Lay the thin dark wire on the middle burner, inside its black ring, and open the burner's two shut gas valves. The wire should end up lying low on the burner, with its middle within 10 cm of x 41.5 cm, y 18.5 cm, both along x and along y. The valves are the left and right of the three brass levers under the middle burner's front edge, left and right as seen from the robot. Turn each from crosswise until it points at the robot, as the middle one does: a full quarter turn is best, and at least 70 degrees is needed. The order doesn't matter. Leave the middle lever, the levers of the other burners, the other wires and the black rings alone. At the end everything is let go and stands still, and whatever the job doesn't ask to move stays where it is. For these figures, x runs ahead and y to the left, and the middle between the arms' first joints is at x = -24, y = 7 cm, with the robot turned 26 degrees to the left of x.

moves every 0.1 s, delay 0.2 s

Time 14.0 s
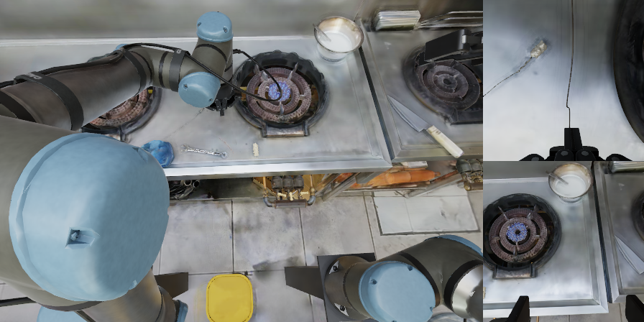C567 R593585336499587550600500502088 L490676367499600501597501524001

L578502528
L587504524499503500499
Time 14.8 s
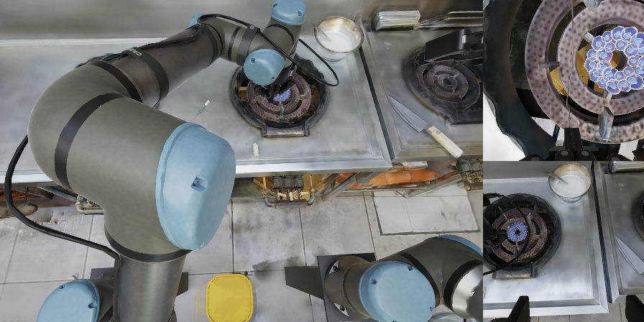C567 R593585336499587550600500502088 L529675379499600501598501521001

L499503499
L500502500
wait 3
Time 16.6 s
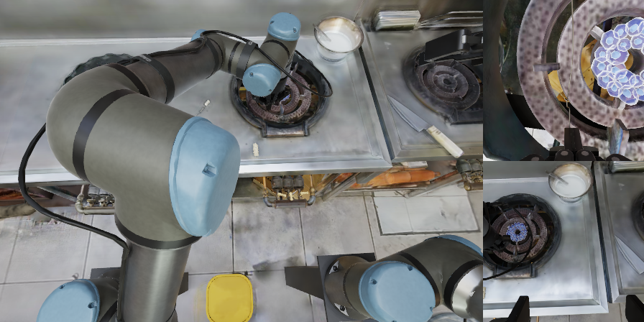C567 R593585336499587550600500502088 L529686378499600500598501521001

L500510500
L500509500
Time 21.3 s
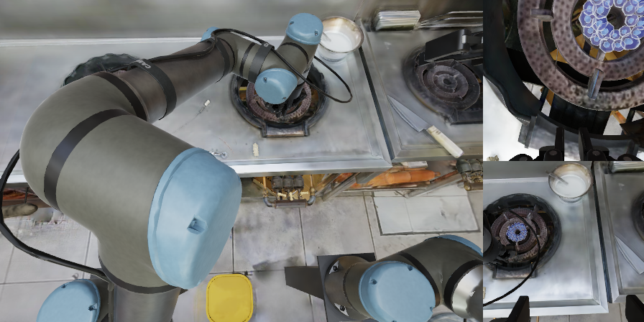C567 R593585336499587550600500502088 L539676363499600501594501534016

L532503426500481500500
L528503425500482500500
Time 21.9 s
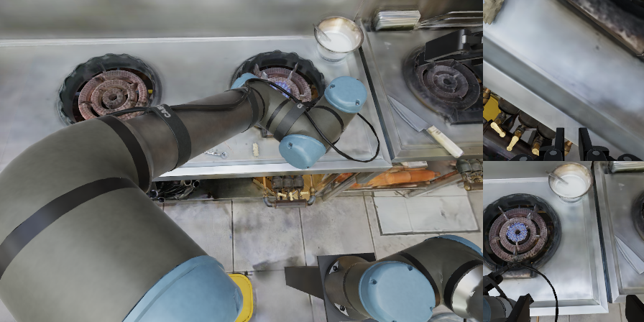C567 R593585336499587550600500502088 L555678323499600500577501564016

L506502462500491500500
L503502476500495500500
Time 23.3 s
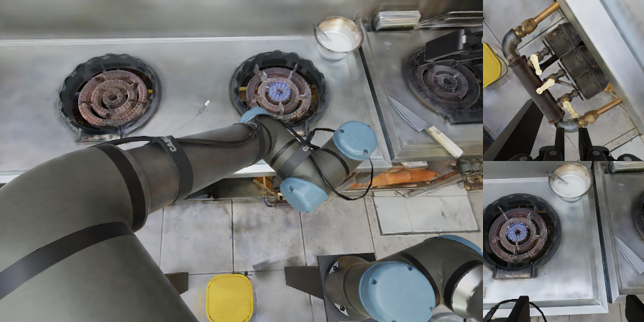C567 R593585336499587550600500502088 L558683305499600500549500587016

L497515501500483500500
L497515501499483501500
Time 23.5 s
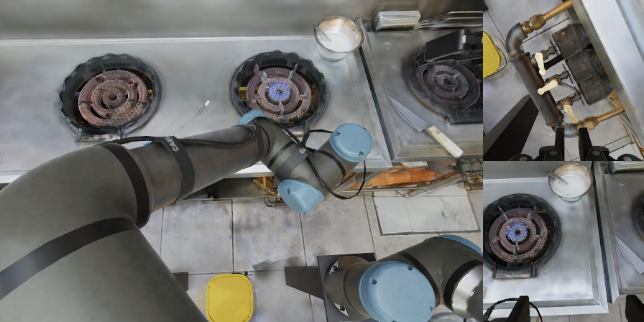C567 R593585336499587550600500502088 L558685305500600500539500592016

L498516501499483501500
L499515501499482500500
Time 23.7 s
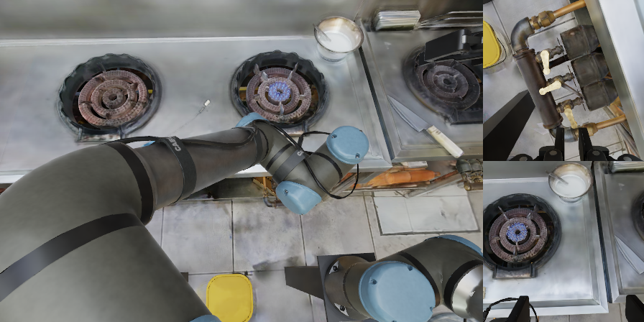C567 R593585336499587550600500502088 L557687306500600500529500596016

L499515501500482500500
L498515500500483500500
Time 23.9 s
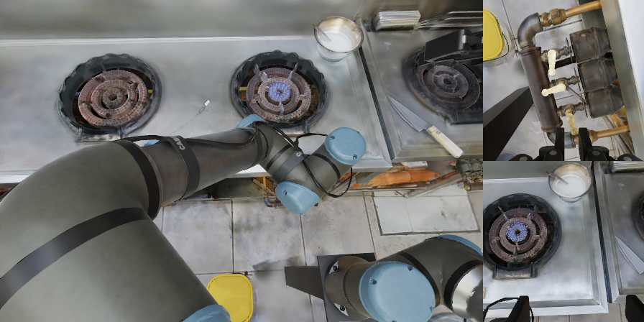C567 R593585336499587550600500502088 L557690306499600500518500598016

L499516500500483501500
L499510500500490500500
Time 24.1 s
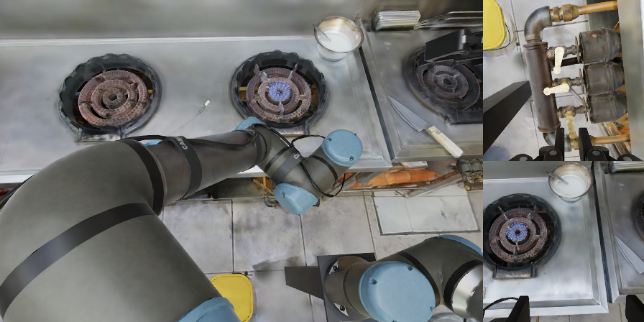C567 R593585336499587550600500502088 L557692306500600500507500600016

L499509500500495501500
L499507500
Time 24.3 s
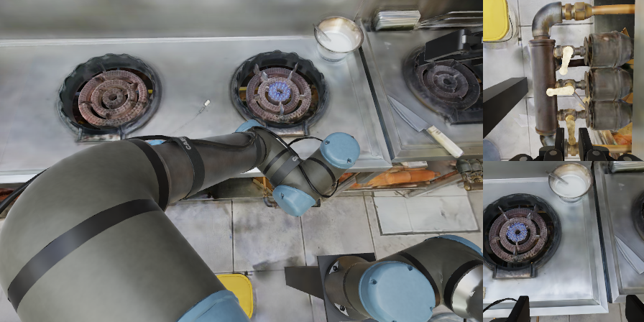C567 R593585336499587550600500502088 L557694306500600500499500600016

L500509500
L500507500
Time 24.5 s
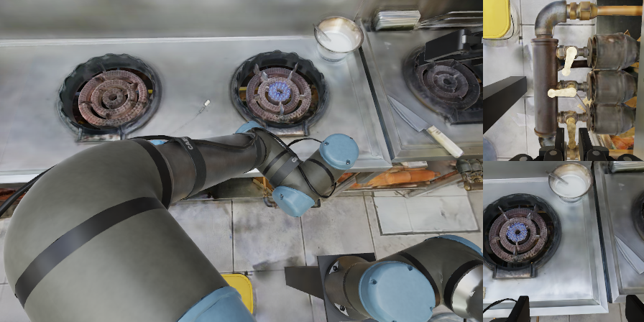C567 R593585336499587550600500502088 L557695306499600500495500600016

L500507499
L499505499
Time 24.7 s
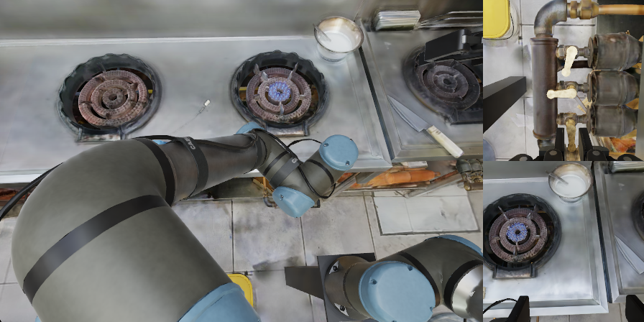C567 R593585336499587550600500502088 L557697306499600500495500600016

L499504499500508500500
L499503499500517500500
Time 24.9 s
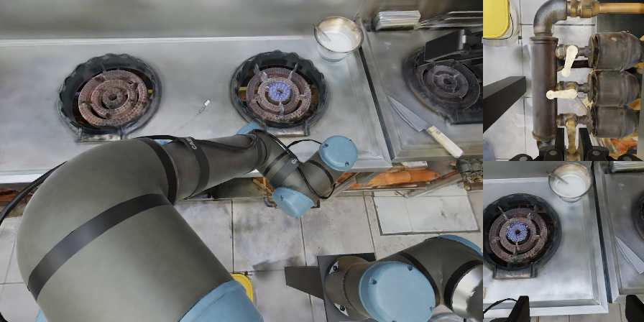C567 R593585336499587550600500502088 L557698306499600500495500600016

L499502498500522500500
L499502498499522500500
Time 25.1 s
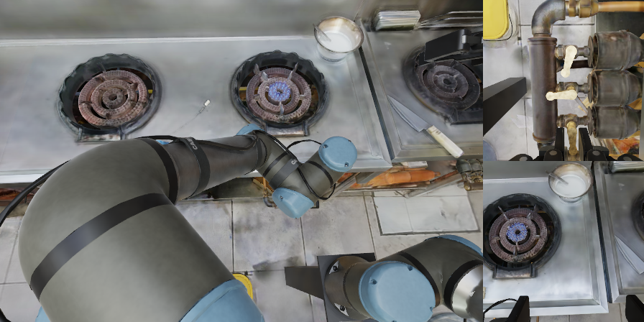C567 R593585336499587550600500502088 L557698306499600500500500600016

L499502498499521500500
L499501498500522500500
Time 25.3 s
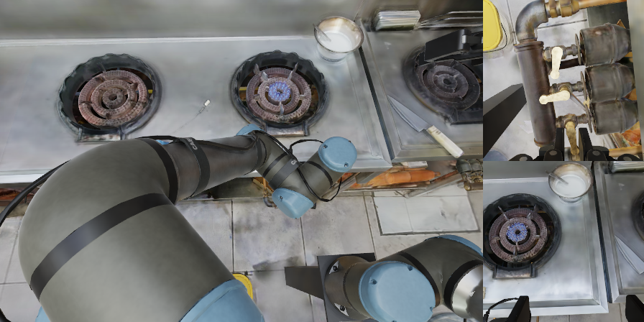C567 R593585336499587550600500502088 L557698306499600500515500599016

L500501499500522500500
L499501498500522501500
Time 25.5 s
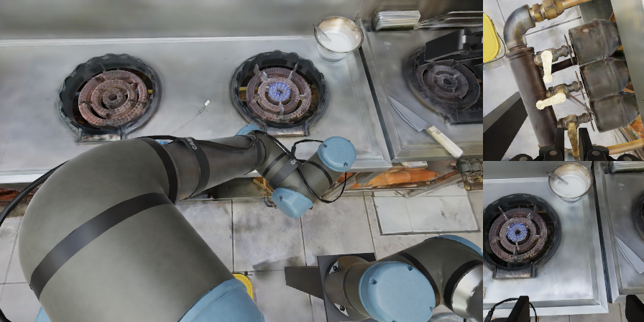C567 R593585336499587550600500502088 L557698305500600500528500596016

L499500498500522501500
L499500498500521500500
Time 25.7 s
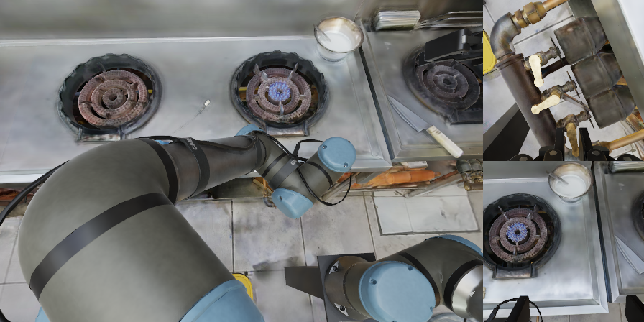C567 R593585336499587550600500502088 L556698305500600500542500591016

L499500499500522500500
L499501499500522500500
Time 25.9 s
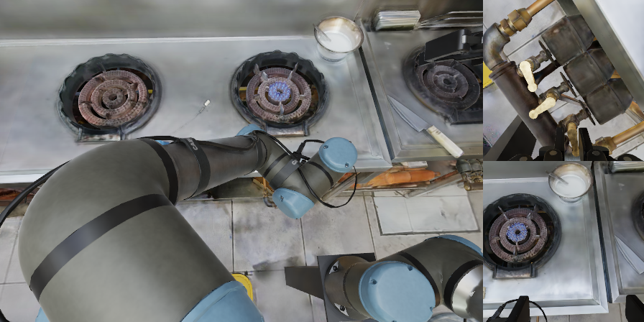C567 R593585336499587550600500502088 L556698305499600500554500584016

L498501499500522500500
L499500499500521500500
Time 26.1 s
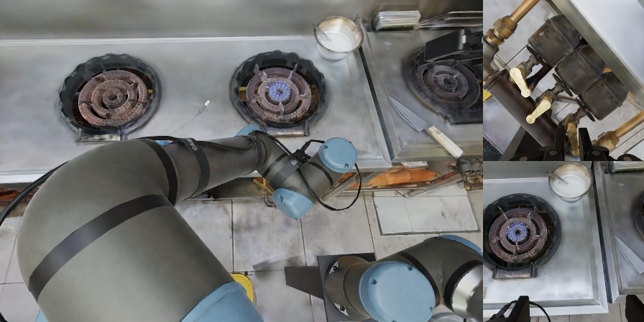C567 R593585336499587550600500502088 L556698305499600500562500578016

L498500499500521500500
L498500499500522501500
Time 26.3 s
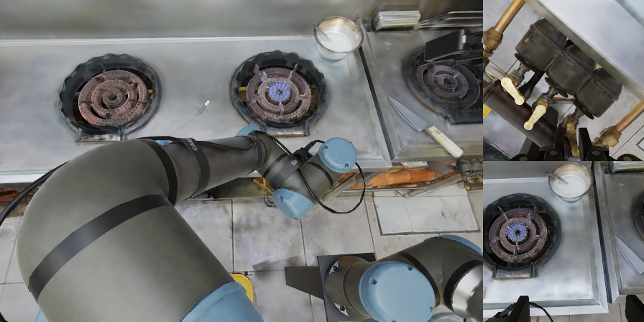C567 R593585336499587550600500502088 L556698305500600500575500566016

L499500499500522500500
L498500499500522500500
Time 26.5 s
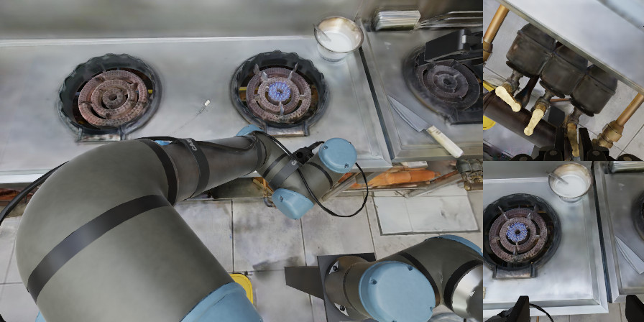C567 R593585336499587550600500502088 L555698304500600500583500555016

L499500500500522500500
L498500500500522500500
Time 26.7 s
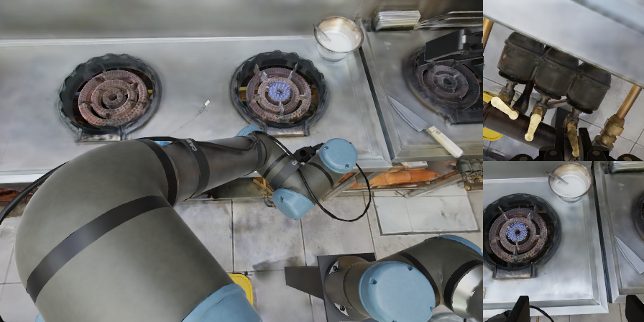C567 R593585336499587550600500502088 L555698304499600500590500543016

L498500500500522501500
L498501499500521500500
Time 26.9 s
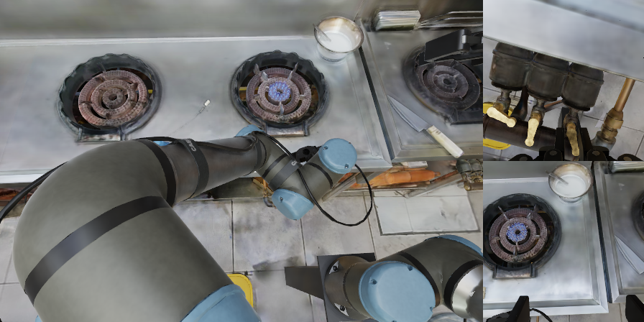C567 R593585336499587550600500502088 L555698304500600500596500529016

L498501500500521500500
L498500500500522500500
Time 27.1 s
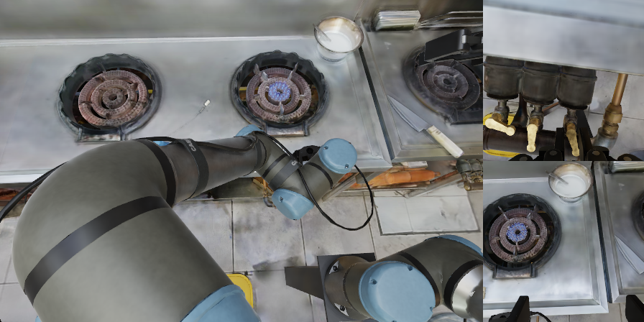C567 R593585336499587550600500502088 L555698304500600500599500516016

L498500500500517500500
L498500500500512501500
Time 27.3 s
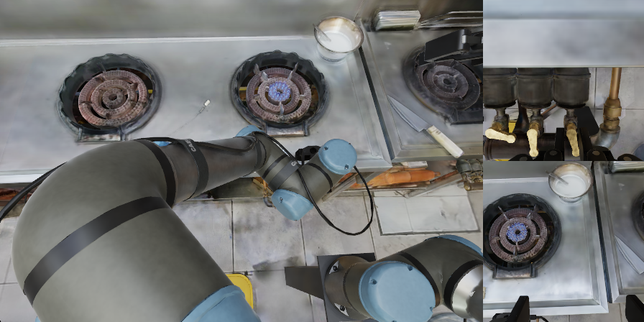C567 R593585336499587550600500502088 L554699304500600501600500502016

L499500500500506500500
L500500501500504500500
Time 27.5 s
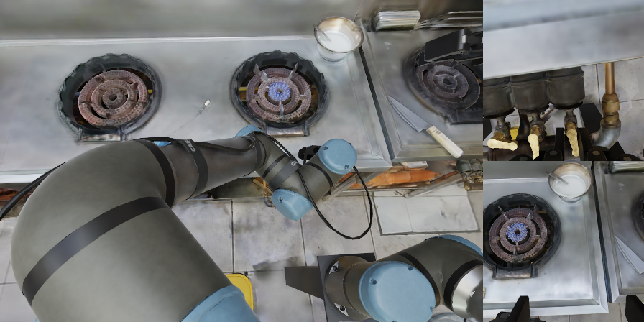C567 R593585336499587550600500502088 L554698304500600500600500491016

L500498500500498500500
L500495500500494500500
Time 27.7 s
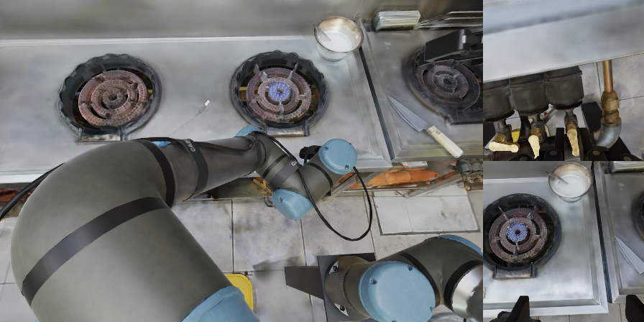C567 R593585336499587550600500502088 L554698304500600500599500487016

L501489500500489500500
L502486501500486500500
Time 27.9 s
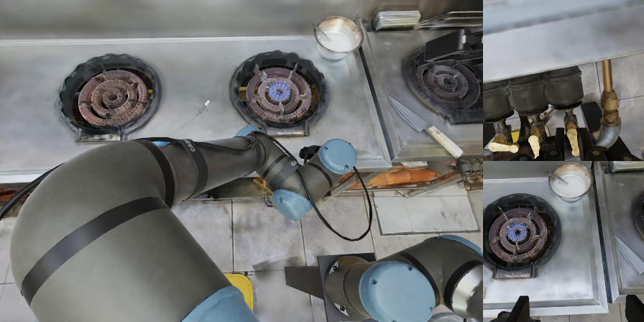C567 R593585336499587550600500502088 L554698304500600500599500489016

L501490501500490500500
L500496500500496500500
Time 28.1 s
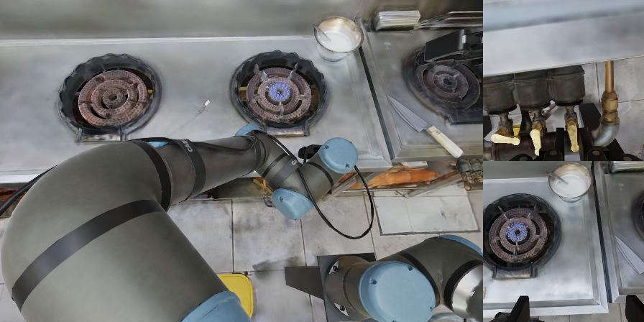C567 R593585336499587550600500502088 L554696304500600500600500496016

hold
hold
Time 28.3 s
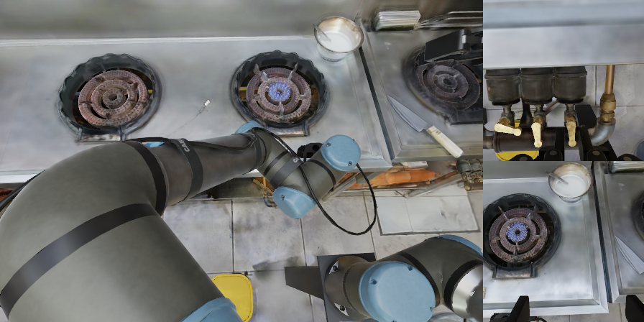C567 R593585336499587550600500502088 L554694304500600500600500502016

hold
L499499500500492500500
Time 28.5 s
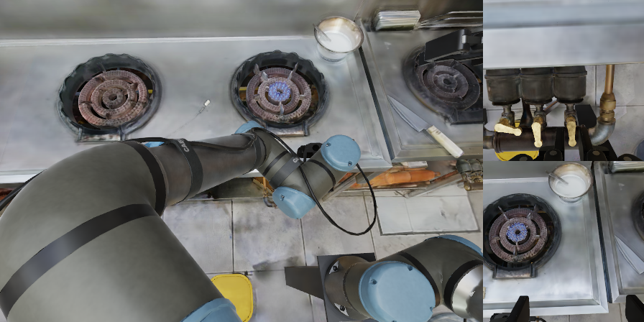C567 R593585336499587550600500502088 L554694304500600500600500502016

L498498500500484500500
L495497500500477500500
L493498501500477500500
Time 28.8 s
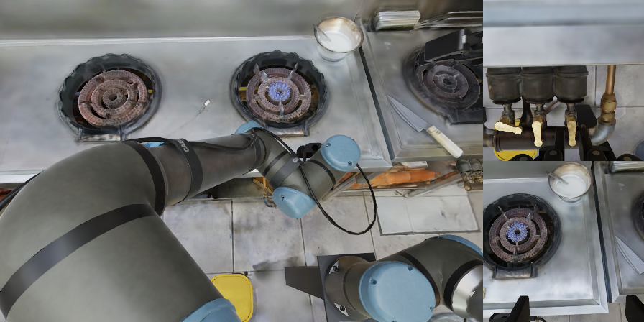C567 R593585336499587550600500502088 L554694304500600500600500507016

L491498501500478500500
L489498501500478500500
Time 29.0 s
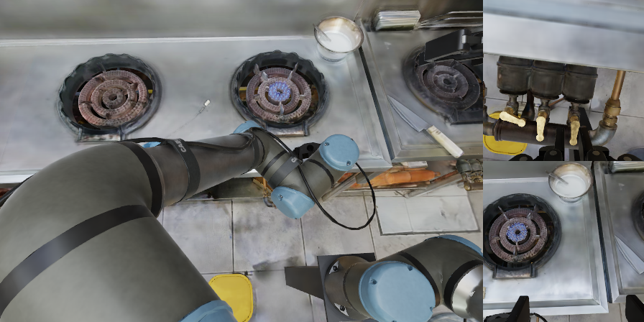C567 R593585336499587550600500502088 L553694304500600500598500522016

L488498500500478500500
L487499501500478500500
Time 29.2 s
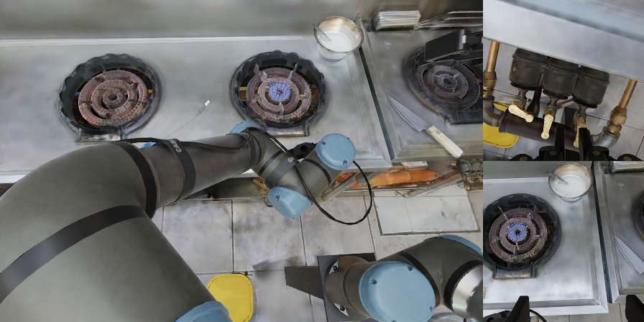C567 R593585336499587550600500502088 L551693304499600500593500536016

L486500501500478500500
L485500501500478500500
